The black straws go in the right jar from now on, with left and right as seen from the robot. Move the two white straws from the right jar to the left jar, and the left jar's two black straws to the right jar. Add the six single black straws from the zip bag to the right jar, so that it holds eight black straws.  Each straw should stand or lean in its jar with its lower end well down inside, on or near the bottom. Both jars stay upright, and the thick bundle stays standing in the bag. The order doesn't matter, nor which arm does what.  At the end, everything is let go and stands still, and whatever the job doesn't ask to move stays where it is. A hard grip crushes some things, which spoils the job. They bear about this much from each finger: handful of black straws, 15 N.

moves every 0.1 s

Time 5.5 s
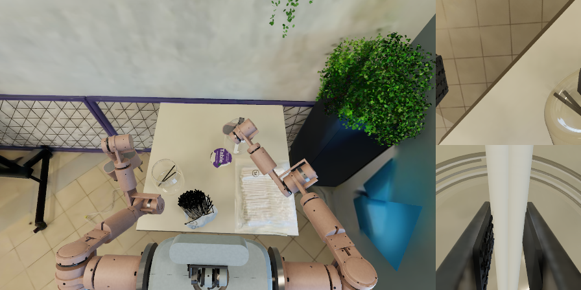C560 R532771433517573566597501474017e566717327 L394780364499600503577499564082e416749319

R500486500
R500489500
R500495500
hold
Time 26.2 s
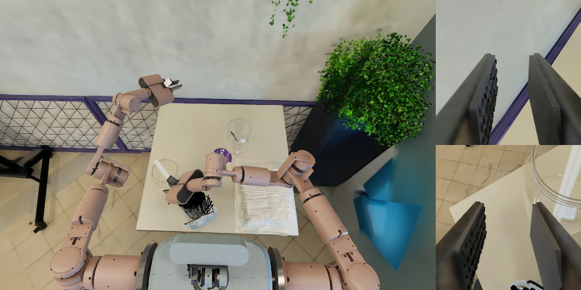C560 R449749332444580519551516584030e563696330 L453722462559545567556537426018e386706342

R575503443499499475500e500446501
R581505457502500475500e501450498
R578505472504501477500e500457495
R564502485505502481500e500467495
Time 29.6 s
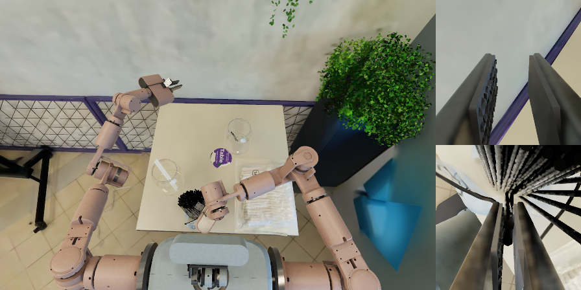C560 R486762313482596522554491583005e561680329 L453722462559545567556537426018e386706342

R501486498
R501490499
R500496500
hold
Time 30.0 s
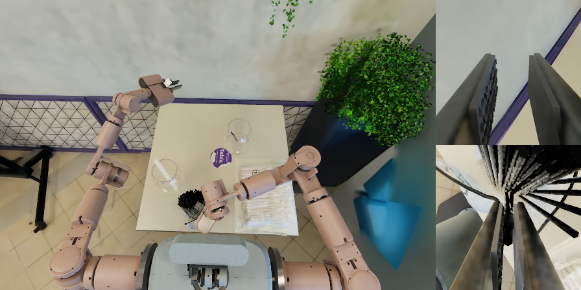C560 R486759313482596522554491583005e562677328 L453722462559545567556537426018e386706342

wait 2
R501493499499499500500e501497500
R502474498499497500500e506491501
R504452498498493501500e511483502
R507434496498490503500e518477502
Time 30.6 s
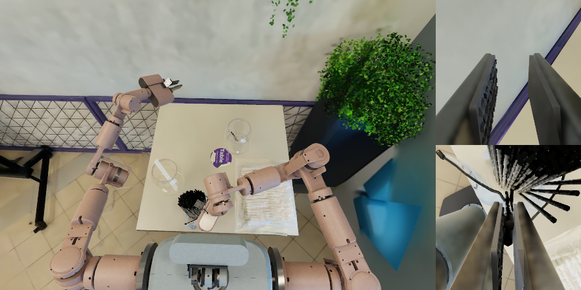C560 R487745311480596518547493588005e565672329 L453722462559545567556537426018e386706342

R512422495499488504500e520472501
R517420493501486504500e521471499
R519427492502486504500e519472498
R518441492503487504500e516477497
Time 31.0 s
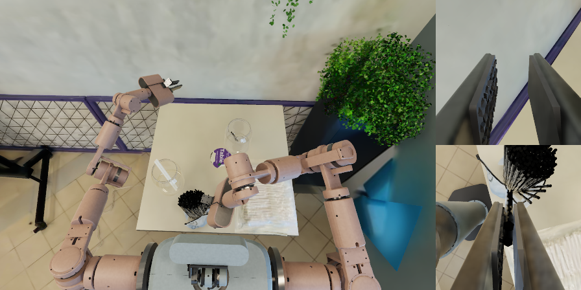C560 R494714307471595514527494596005e572662328 L453722462559545567556537426018e386706342

R512464495502492502500e510486498
R505486499e504494499
R501497500
hold
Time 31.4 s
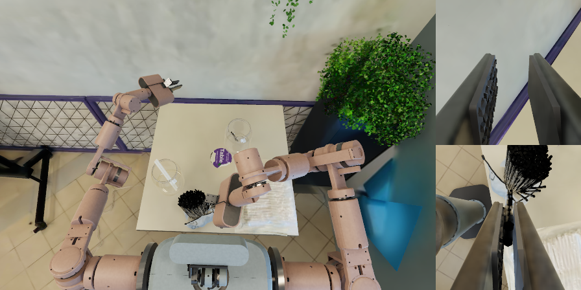C560 R496707306470594514523492597005e576659328 L453722462559545567556537426018e386706342

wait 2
R497498511500503502500e505502502
R491493542500509507500e517509507
R490489583501517512500e531517512
R503491620503525513500e542524514
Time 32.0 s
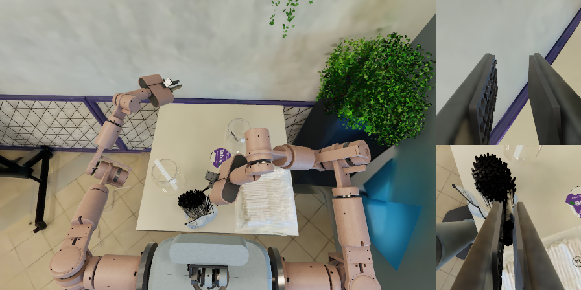C560 R494704331462590523540494592005e584664330 L453722462559545567556537426018e386706342

R528499644505530511500e548528513
R556511648505532507500e550531509
R576522634505530503500e547530505
R577525603504524499500e538524502
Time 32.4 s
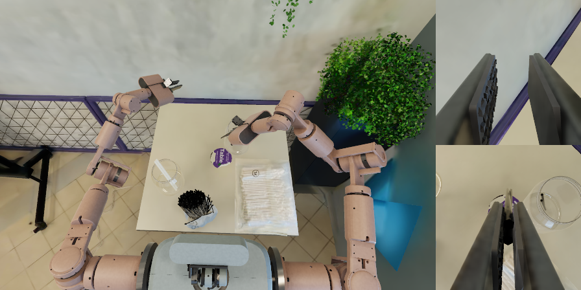C560 R520709388470584545574491566005e602674333 L453722462559545567556537426018e386706342

R555519560502514498500e523515500
R522509522501505499500e510507500
R505502504
hold
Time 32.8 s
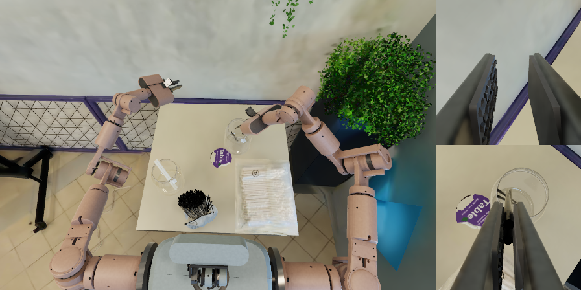C560 R531712398475584549580489559005e606679333 L453722462559545567556537426018e386706342

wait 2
R497514510499503502500e497509502
R493549532498510505500e491531504
R493591549496517506500e484554504
R497617548495519505500e480565501
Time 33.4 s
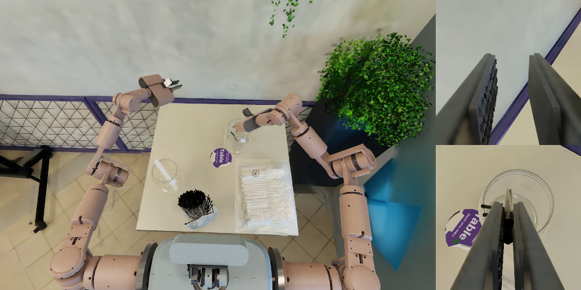C560 R529737413478583551590497544005e603692334 L453722462559545567556537426018e386706342

R501616533496515502500e482561496
R502582515498509500500e488542495
R500535503499503500500e495518497
R499507500
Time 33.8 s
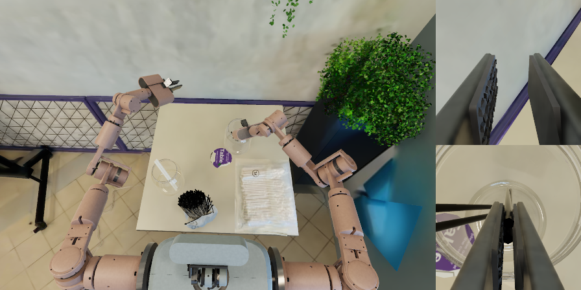C560 R531765420483584551594498533005e598707333 L453722462559545567556537426018e386706342

hold
hold
hold
R500500500500500500514
R500500500500500500513
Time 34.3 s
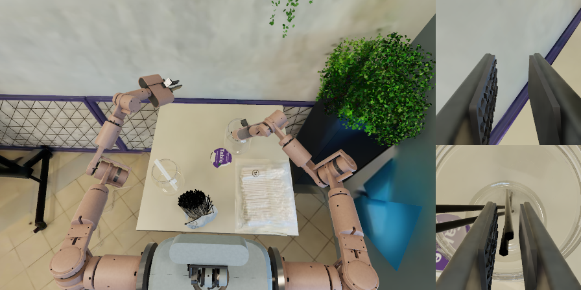C560 R531765420483584551594498533016e598707333 L453722462559545567556537426018e386706342

hold
hold
hold
hold
R500494498
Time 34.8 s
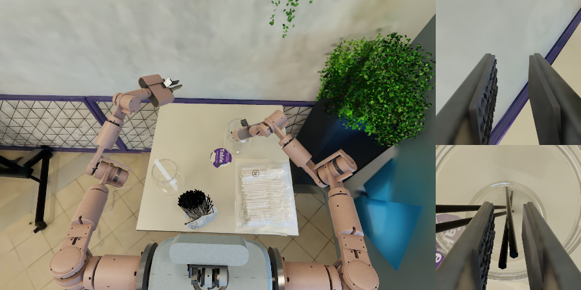C560 R530765420483584551594498534018e598707333 L453722462559545567556537426018e386706342

R501489497
R502486497
R502486496
R502489497
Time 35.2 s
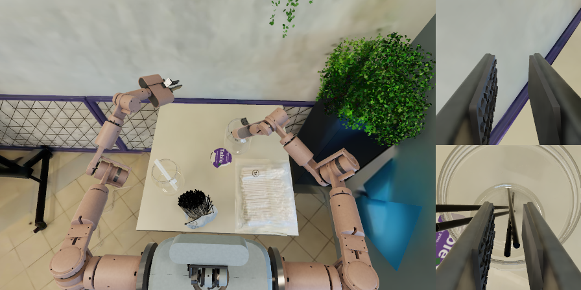C560 R530759418483584552594498534018e599704334 L453722462559545567556537426018e386706342

R502489498500500500509
R502487497500500500509
R501486497
R501492498
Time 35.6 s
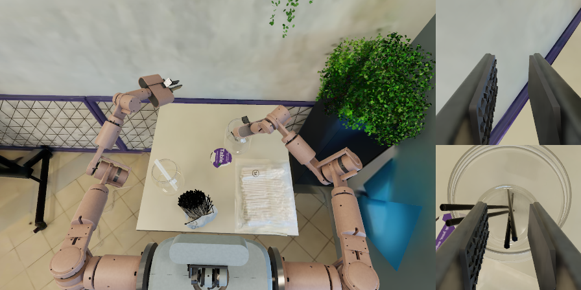C560 R531754417483584552594498534026e600702334 L453722462559545567556537426018e386706342

R501498499
hold
hold
hold
R489500488498499501500e496499500
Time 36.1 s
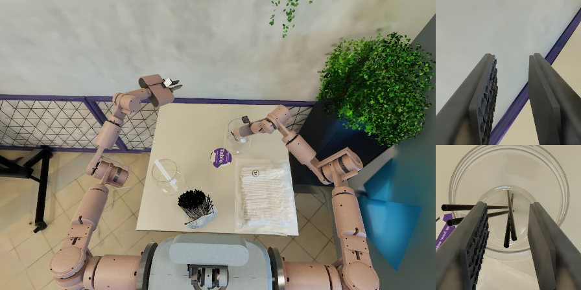C560 R530754416483584551594499534026e599701334 L453722462559545567556537426018e386706342

R460501455492493502500e484497501
R432502413485486501500e469495501
R421501375481481498500e457493500
R432498352479476494500e452491497
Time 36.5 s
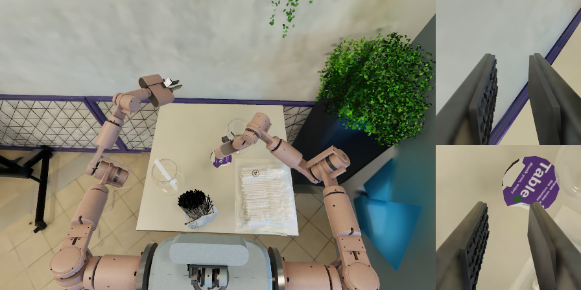C560 R503755376474593525585510551026e587699334 L453722462559545567556537426018e386706342

R457496348480474490500e452490494
R484495364484476487500e456491492
R501495396490480488500e465493492
R506496439495488492500e478495494
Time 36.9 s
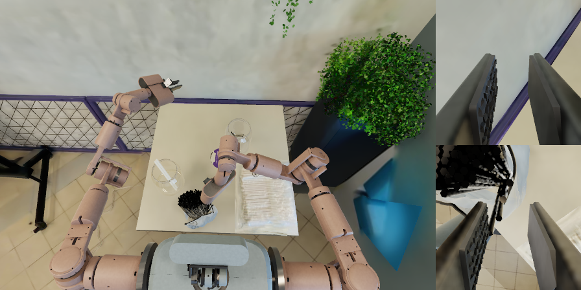C560 R494753325486599498568511573026e571696332 L453722462559545567556537426018e386706342

R503498477498495497500e491498498
R500500496
hold
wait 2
R501506500
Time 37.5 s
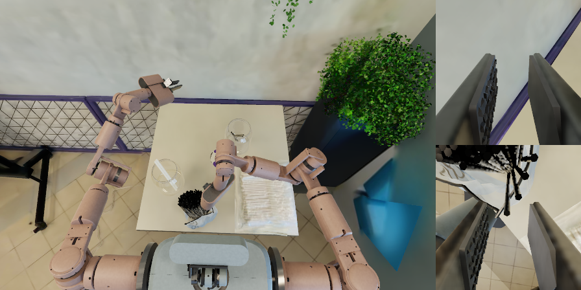C560 R494753322488599496566511574026e569696332 L453722462559545567556537426018e386706342

R501512501501499500500
R501514501501498500500
R500508500
R499508500
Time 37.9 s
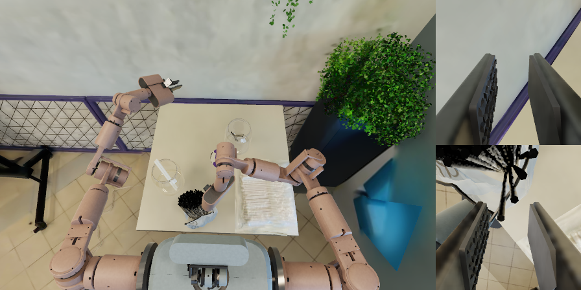C560 R495757322488599497565510576026e570698332 L453722462559545567556537426018e386706342

R498510501
R498510501e502500500
R498509501e502498501
R498508501
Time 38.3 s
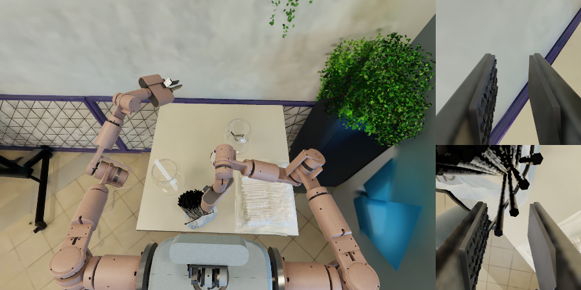C560 R494761323488599497564510576026e570699332 L453722462559545567556537426018e386706342

R498508500
R498507500
R499506500
R499505500
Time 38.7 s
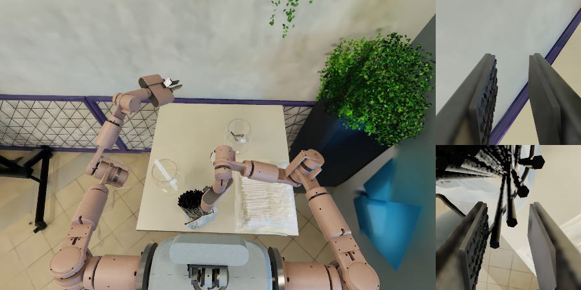C560 R494764323488599497565510576026e570700332 L453722462559545567556537426018e386706342

R499503500500500500480
R500501500500500500480
R500500500500500500495
hold
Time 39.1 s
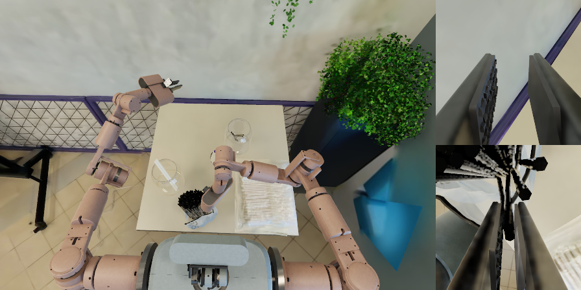C560 R494764323488599497565510576006e570701332 L453722462559545567556537426018e386706342

hold
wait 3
R501494500
R502488500
R502486501500500500506
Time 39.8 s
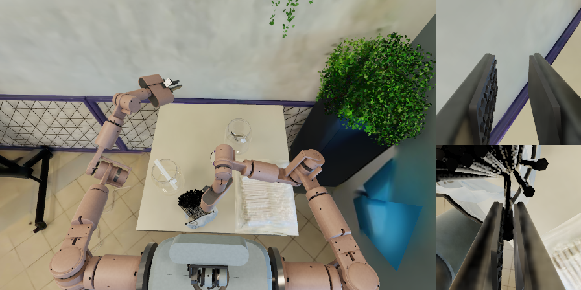C560 R494761323488599497564510576005e570699332 L453722462559545567556537426018e386706342

R502490501
R501496500e502492501
Re502494501
hold
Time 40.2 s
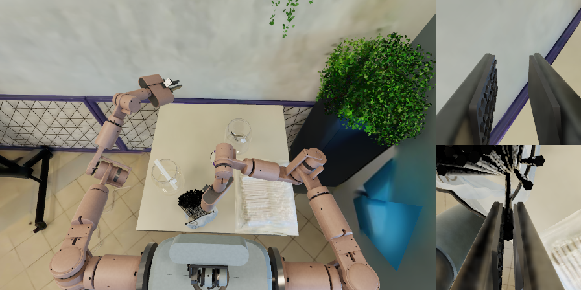C560 R494759323488599497564510576005e571696332 L453722462559545567556537426018e386706342

hold
hold
R502488501500499501500e502494501
R507457502500496502500e506481503
R516423501502492504500e509465504
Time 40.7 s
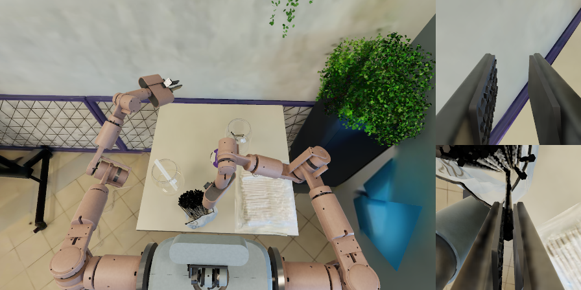C560 R496747323486599496561512579005e572691333 L453722462559545567556537426018e386706342

R525403499504489506500e514454503
R532402497506487506500e516451500
R532417495507488505500e513457498
R522447496506492503500e509471497
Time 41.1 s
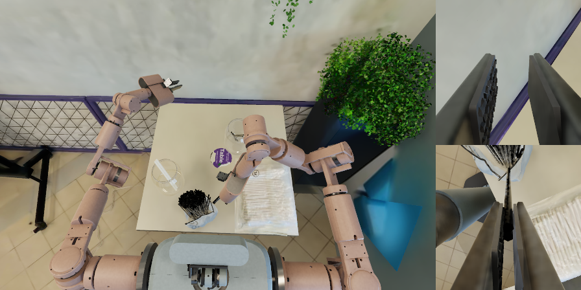C560 R508711321479598501545509589005e577675333 L453722462559545567556537426018e386706342

R509479498503497501500e504488498
R502496500
hold
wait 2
R497499507500501501500e502500500
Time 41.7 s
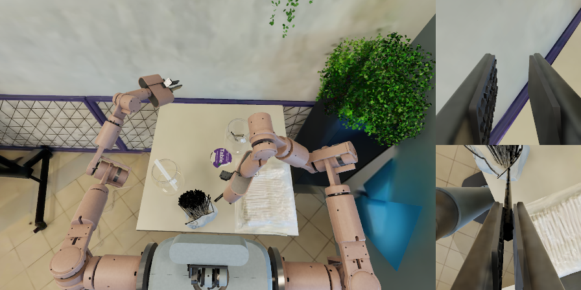C560 R510708321479598502544507590005e579672332 L453722462559545567556537426018e386706342

R493498528501506503500e507501501
R491497557502513505500e513501503
R496499583503517506500e518502503
R511504602504521505500e522503503
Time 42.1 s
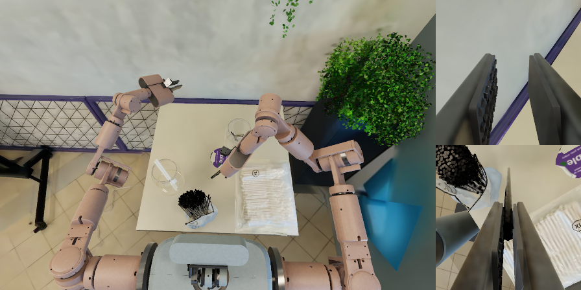C560 R509707348473596511559507581005e584672333 L453722462559545567556537426018e386706342

R531509611506522502500e524502503
R549514608507521498500e523502502
R559516593506520496500e520501501
R556515569504515496500e516501501
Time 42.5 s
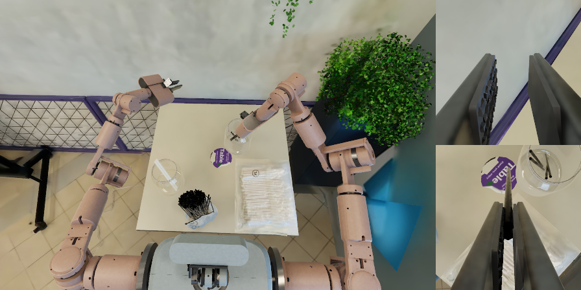C560 R530713389481595527579498561005e592673334 L453722462559545567556537426018e386706342

R538510540502509497500e509501500
R516505515500504498500e503500500
R503501503
hold
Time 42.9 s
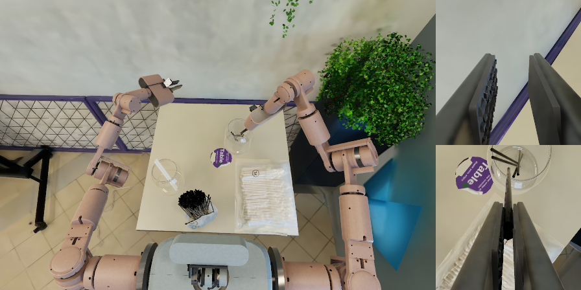C560 R538715396486595528583496556005e594674334 L453722462559545567556537426018e386706342

hold
hold
R495508507501500501500e498507501
R486531526501502504500e490522504
R479561543501504505500e481539505
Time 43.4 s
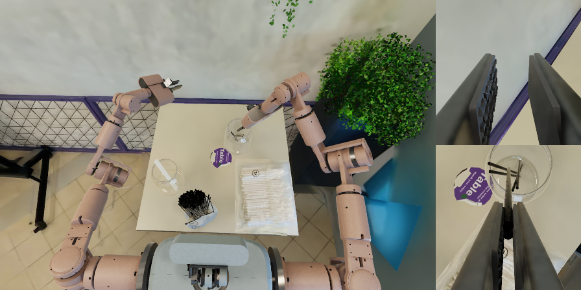C560 R534723404483594531584497555005e591679334 L453722462559545567556537426018e386706342

R479586547501504504500e475551503
R484598538501504502500e474554499
R489592524e478546496
R494563510499501499500e484529496
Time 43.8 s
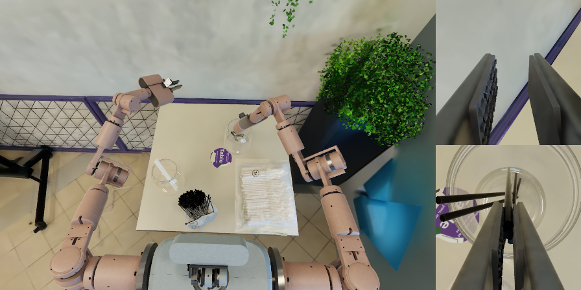C560 R530760419483593533586498551005e582697335 L453722462559545567556537426018e386706342

R497526501e492511498
R498505499
hold
hold
hold
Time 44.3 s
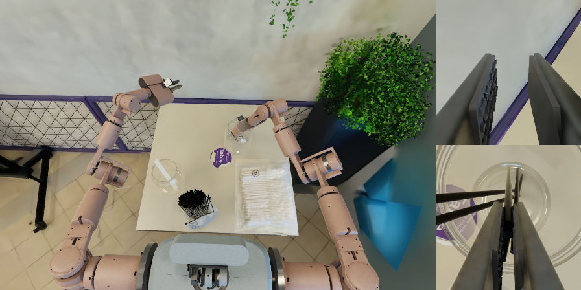C560 R529764419483593533586498551005e581700334 L453722462559545567556537426018e386706342

R500500500500500500514
R500500500500500500513
hold
hold
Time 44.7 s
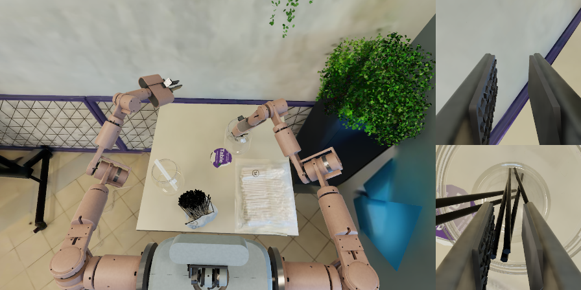C560 R529764419483593533586498551018e581700334 L453722462559545567556537426018e386706342

hold
hold
R501494499
R501488498
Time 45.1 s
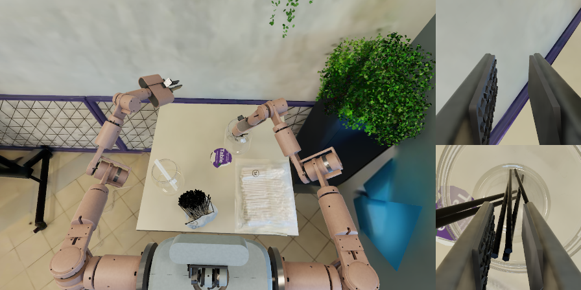C560 R529762419483593533586498551018e581699334 L453722462559545567556537426018e386706342

R501486498
R501492499
R502492499500500500511
R501488498500500500511
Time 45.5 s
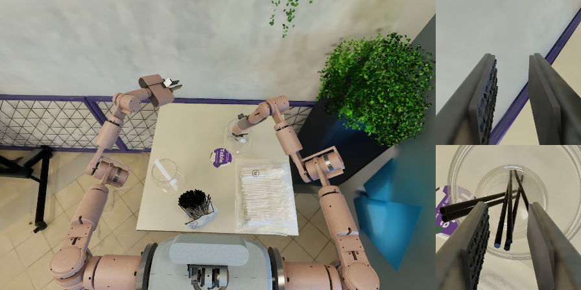C560 R529758418483593533586498551026e581698335 L453722462559545567556537426018e386706342

R501491499
R500497500
hold
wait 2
R491499493499498500500e498500500
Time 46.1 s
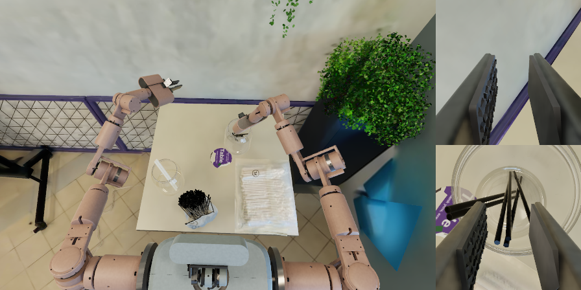C560 R529756418483593533586498551028e581697335 L453722462559545567556537426018e386706342

R468494471497492501500e493502499
R442490440495485501500e488505497
R427490409493478500500e482506495
R431493384492472497500e479507494
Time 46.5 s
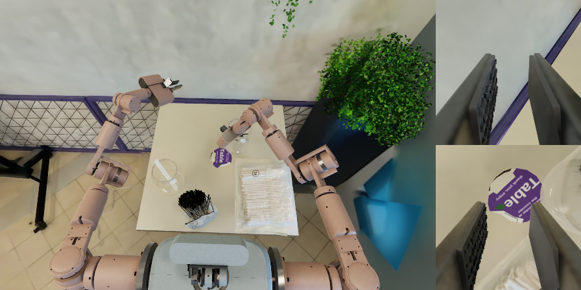C560 R504752389476595519571504570028e576698333 L453722462559545567556537426018e386706342

R448497370491469494500e477507493
R471501370491469491500e477506492
R493504385493472489500e480505493
R506504412496478490500e485504494
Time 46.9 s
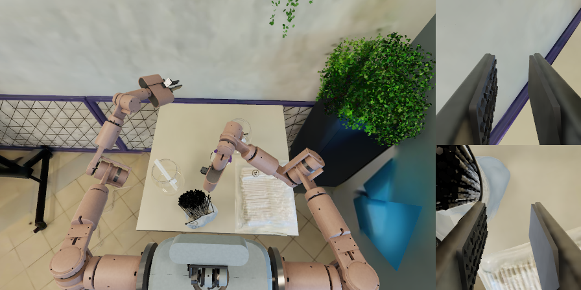C560 R492752339485599498537507593028e567700331 L453722462559545567556537426018e386706342

R508503448498486494500e491503496
R504502481499494498500e497501499
R501501497
hold
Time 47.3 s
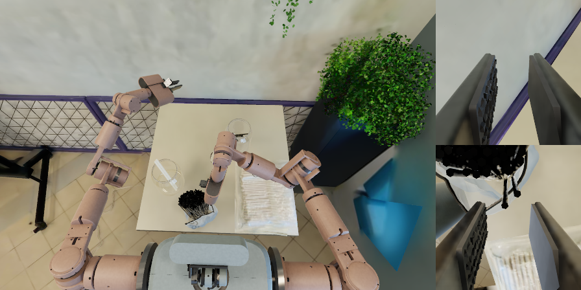C560 R493753330488599496529507595028e565701330 L453722462559545567556537426018e386706342

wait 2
R500506500500498499500
R500512501500496498500
R500510501500497499500
R498508501
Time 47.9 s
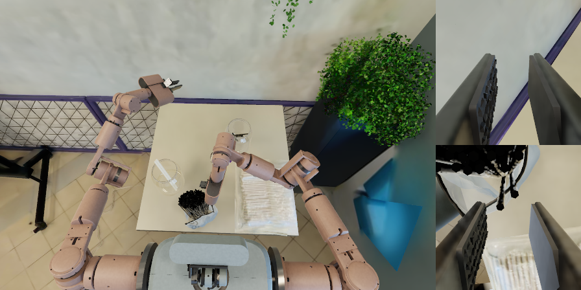C560 R493756330490599495526507596028e565702330 L453722462559545567556537426018e386706342

R497510501
R497510500e501498501
R497509500e501497501
R497508501
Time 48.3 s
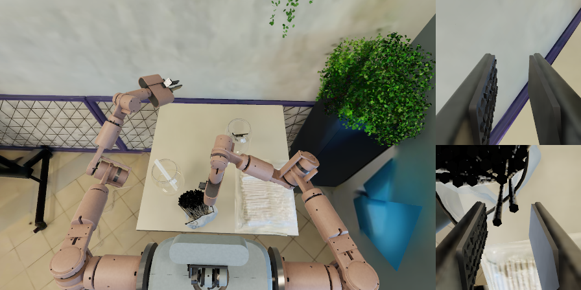C560 R492760330490599495525507596028e565703330 L453722462559545567556537426018e386706342

R497507500
R498506499
R498506500
R498506500
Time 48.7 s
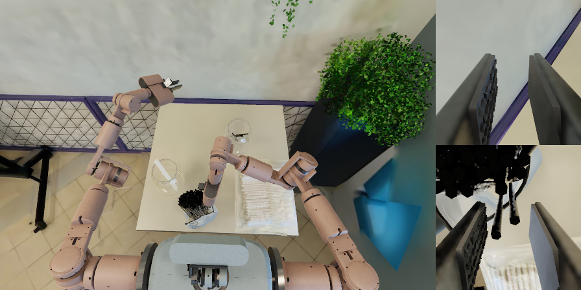C560 R491763330490599495525507596028e565704330 L453722462559545567556537426018e386706342

R499503500500500500478
R499501500500500500478e501495501
R500500500500500500494e501495501
hold
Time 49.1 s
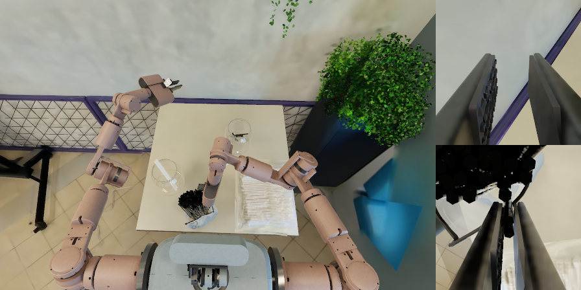C560 R491763330490599495525507597005e565703330 L453722462559545567556537426019e386706342

hold
hold
R500500501501500500507
hold
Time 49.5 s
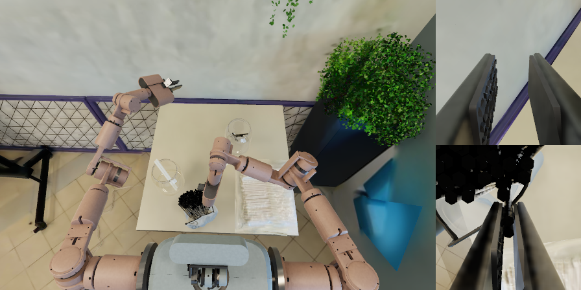C560 R491763330490599495525507596005e565703330 L453722462559545567556537426019e386706342

R500494500
R501488500
R501486501
R501490501
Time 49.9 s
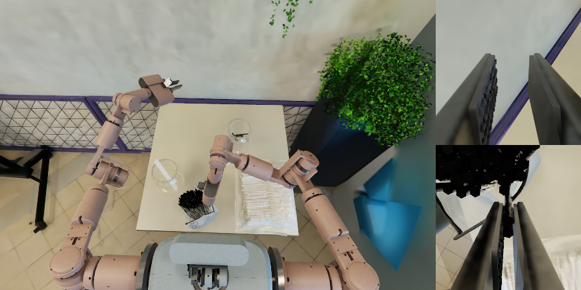C560 R491760331490599496525506596005e565701330 L453722462559545567556537426019e386706342

R500495501
hold
hold
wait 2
R501488500500498501500e501495501
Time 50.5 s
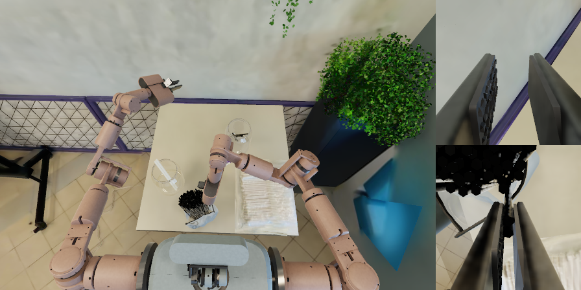C560 R491758331490599496525507597005e565698330 L453722462559545567556537426019e386706342

R505458501501494503500e502482503
R510424502503489505500e504467504
R517403501506486507500e506456503
R523401497508485508500e508454502
